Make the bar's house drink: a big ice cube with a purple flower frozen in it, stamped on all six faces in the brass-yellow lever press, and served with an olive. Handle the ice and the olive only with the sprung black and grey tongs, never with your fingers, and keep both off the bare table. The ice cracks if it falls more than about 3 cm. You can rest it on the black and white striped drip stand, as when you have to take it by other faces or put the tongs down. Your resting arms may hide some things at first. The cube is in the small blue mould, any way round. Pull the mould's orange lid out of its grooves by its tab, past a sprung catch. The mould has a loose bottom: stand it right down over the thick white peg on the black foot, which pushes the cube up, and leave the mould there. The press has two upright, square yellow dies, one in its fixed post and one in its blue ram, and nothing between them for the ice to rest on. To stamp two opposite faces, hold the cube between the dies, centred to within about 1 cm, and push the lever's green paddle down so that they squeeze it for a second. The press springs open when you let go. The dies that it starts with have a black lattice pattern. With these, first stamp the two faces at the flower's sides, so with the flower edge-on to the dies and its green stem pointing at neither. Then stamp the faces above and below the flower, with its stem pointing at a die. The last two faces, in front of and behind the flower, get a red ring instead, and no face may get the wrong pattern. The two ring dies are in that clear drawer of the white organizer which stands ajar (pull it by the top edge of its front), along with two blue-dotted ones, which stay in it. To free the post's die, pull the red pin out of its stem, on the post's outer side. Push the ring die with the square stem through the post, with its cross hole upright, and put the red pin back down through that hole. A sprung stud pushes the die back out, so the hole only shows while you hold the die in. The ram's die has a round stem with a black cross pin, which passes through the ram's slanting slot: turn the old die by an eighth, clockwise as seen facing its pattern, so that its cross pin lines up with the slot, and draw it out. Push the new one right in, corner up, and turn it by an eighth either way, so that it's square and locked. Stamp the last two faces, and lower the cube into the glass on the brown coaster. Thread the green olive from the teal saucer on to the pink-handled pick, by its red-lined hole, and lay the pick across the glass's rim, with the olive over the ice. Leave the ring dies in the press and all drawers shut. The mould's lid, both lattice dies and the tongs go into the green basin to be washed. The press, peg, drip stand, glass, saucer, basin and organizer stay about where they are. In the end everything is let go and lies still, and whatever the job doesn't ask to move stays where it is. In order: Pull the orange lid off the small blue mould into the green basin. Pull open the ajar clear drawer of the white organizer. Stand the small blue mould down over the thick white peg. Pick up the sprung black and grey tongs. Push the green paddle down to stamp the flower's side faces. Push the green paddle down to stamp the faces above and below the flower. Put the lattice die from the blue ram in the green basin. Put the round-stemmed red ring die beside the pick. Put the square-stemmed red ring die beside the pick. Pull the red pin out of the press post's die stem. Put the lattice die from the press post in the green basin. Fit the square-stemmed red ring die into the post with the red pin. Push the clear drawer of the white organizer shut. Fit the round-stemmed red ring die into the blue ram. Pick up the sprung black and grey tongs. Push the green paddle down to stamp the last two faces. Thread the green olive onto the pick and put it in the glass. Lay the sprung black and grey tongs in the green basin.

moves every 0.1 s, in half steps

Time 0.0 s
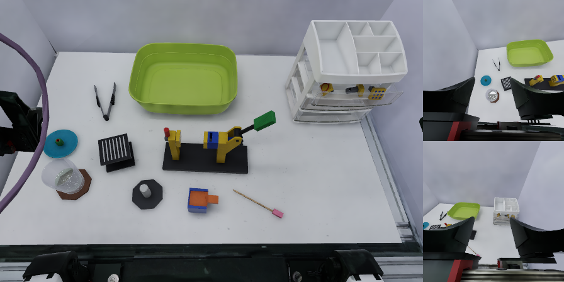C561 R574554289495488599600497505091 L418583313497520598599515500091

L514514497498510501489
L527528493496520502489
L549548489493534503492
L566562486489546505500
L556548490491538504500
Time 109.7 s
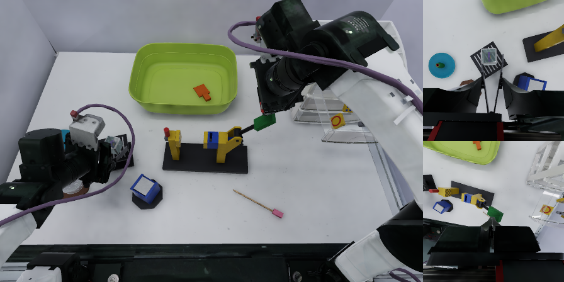C561 R531610333491587548598499521000 L432653321522565572595501470051

L497490508504494500500
L497490508503494501500
L497490508503496501500
L495490509503496503500
L495490509
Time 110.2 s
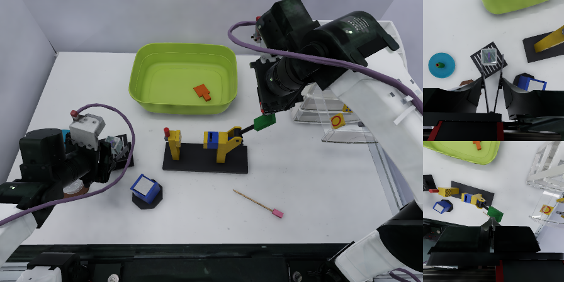C561 R531610333491587548598499521000 L432653321521565573596502471051

L497490508
L497490508
L498490505
L500490504
L500490504
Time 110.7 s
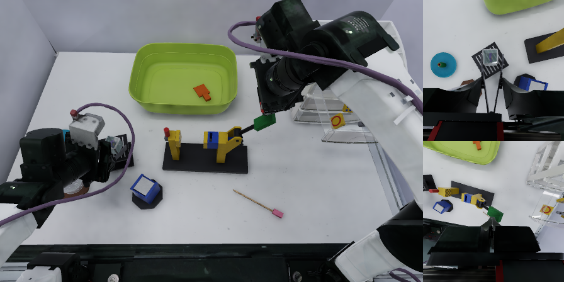C561 R531610333491587548598499521000 L432653321519565573596503472051

L500492504
L501496502
hold
hold
hold
L500500500499500498460
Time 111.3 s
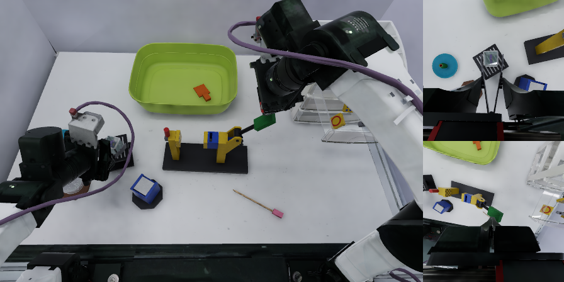C561 R531610333491587548598499521000 L432652322519565574596503472046

L500500500499500498460
L502500499499500498460
L502500499500500500460
L502500499500500500460
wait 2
L502484499
L502466499
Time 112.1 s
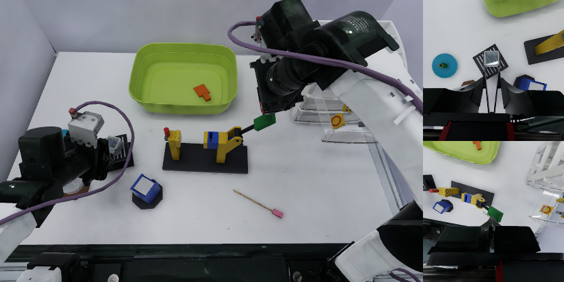C561 R531610333491587548598499521000 L432652322519565574596502472042

L506444500496496495490
L512428502493492492490
L523412504484482487490
L530410501474474483490
L535422497463468478490
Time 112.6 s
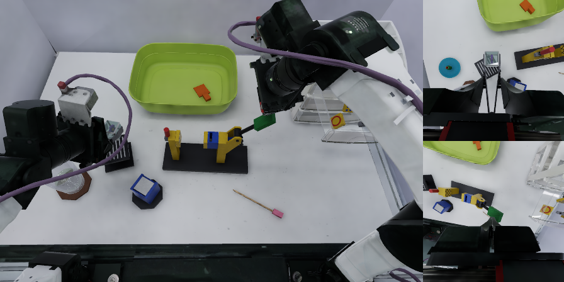C561 R531610333491587548598499521000 L436634325520566572597494478042

L532438489456464477490
L529458482453460476490
L529468480452460476490
L530474479452460476490
L531474481454460478490
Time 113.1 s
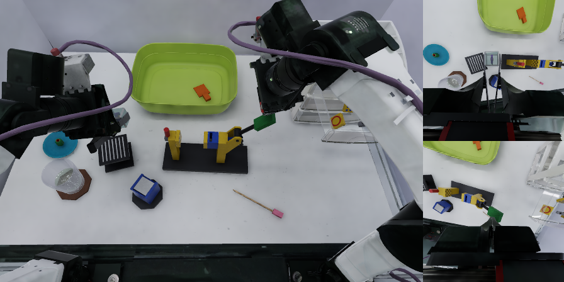C561 R531610333491587548598499521000 L444622327519578560597476500042

L532474483454460478490
L531476481456460477490
L532478483454462478490
L533482480454462478490
L537482479453464476490
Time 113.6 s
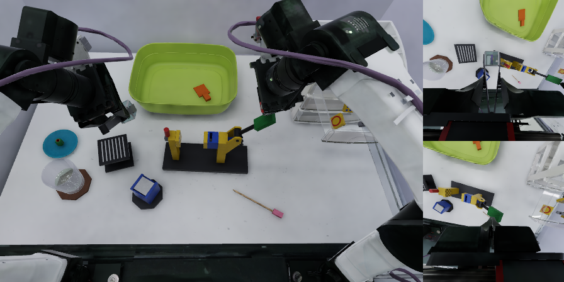C561 R531610333491587548598499521000 L451615330519586547590465527042

L542484476453464474490
L543484474453466474490
L546486475452466472490
L548488474452466472490
L547488472452466472490
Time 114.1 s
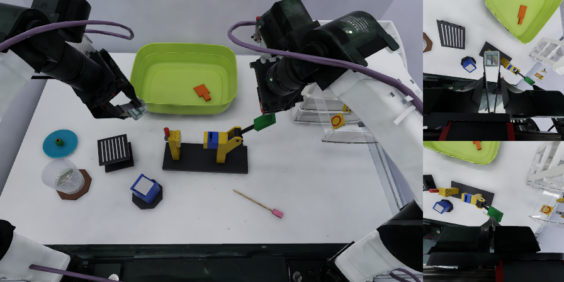C561 R531610333491587548598499521000 L458610331525591534575460552042

L547490472452466472490
L547490472451466470490
L550492473453466469490
L550494475452466468490
L553494476452468468490
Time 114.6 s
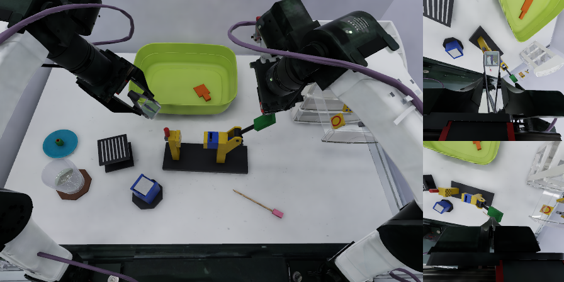C561 R531610333491587548598499521000 L466608332534591522556461574042

L554494478452468468490
L554496478450468468490
L554500478449468469490
L552504479449468469490
L553510481449468469490
